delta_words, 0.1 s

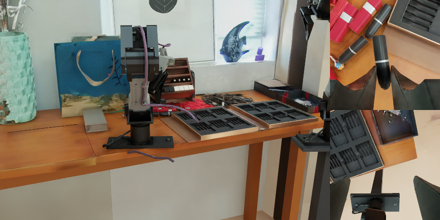R 575 139 1310, -2 87 48, 100 1 2, 87. L -30 354 1211, 46 70 54, 71 7 -70, 18. Camera 444, 0 31 95, 100 0 0

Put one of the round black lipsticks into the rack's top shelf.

R right 0 L left 12 up 2 away 9 tipnear 4 ccw 9 tipleft 9 close 14
